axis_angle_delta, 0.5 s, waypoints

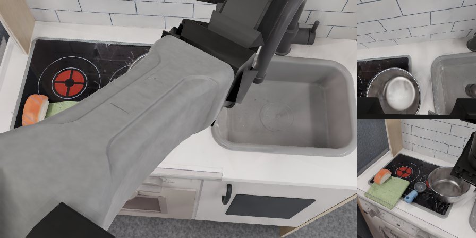R 363 -134 151, 58 9 -81, -5 -99 -15, 37. Camera 84 -128 675, 40 3 -91, 7 -100 0

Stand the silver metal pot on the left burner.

position: 0.6 -1.0 -0.2; rotation: 0.53 0.32 0.79 4.1; gripper: 3.6
